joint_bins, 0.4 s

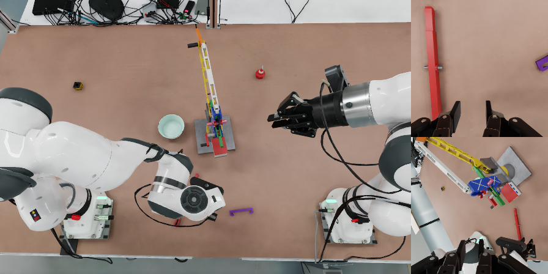R joints 52 -62 7 -158 31 137 74, 161 -154 474, 15 70 -70, -45 -58 -68, 23. L joints -56 13 -38 -143 14 151 -84, -38 59 68, 0 0 -100, -36 -93 0, 38. Camera -124 9 1060, 38 3 -93, 2 -100 -3

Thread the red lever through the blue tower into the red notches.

126 129 129 129 130 127 127 66 128 128 128 128 128 128 128 110
